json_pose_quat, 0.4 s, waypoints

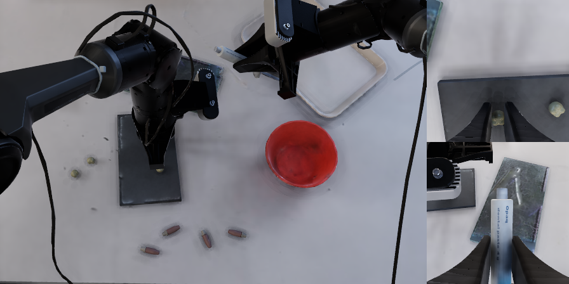R 408 -67 114, 2 77 -63, 100 0 4, 16. L 314 60 27, -1 0 -100, -100 -10 1, 11. Camera 4 8 704, 41 -5 -91, 2 -100 6
{"right": {"position": [0.408, -0.067, 0.114], "rotation": [0.291, -0.633, -0.645, -0.314], "gripper": 0.016}, "left": {"position": [0.314, 0.060, 0.027], "rotation": [0.003, 0.741, -0.671, -0.002], "gripper": 0.011}}

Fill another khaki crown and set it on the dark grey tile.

{"right": {"position": [0.407, -0.067, 0.114], "gripper": 0.000}, "left": {"position": [0.314, 0.059, 0.020], "rotation": [-0.001, 0.741, -0.671, 0.006], "gripper": 0.004}}
